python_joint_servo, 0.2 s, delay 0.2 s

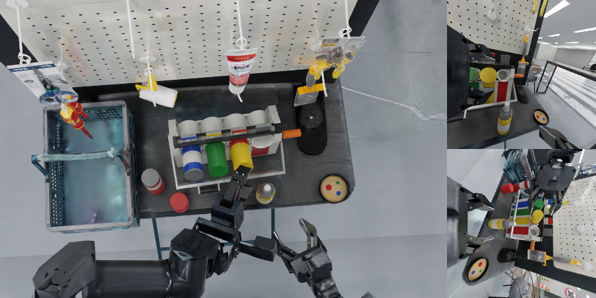R joints 3 -45 45 -100 -35 -5 -17, 420 -152 119, 85 39 -35, 42 -91 0, 63. L joints -70 22 -109 -102 25 49 31, 527 -51 222, 83 -44 -36, -42 -5 -91, 64. Camera 280 4 1603, 22 -1 -97, -4 -100 0
right.servo_j([0.058, -0.780, 0.778, -1.748, -0.616, -0.095, -0.290])
right.gripper.move(0.063)
left.servo_j([-1.215, 0.389, -1.898, -1.775, 0.436, 0.852, 0.550])
left.gripper.move(0.064)

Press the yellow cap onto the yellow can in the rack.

left.servo_j([-1.201, 0.349, -1.909, -1.591, 0.402, 0.715, 0.496])
